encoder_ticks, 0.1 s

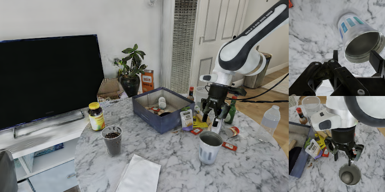R joints -59 21 51 -136 12 142 -87, 479 12 166, -7 41 -91, -91 34 22, 57. Camera 268 608 587, 65 -62 -45, -70 -71 -2
1372,2284,2633,503,2182,3664,1062,57

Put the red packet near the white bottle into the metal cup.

1411,2224,2581,438,2172,3751,1207,57
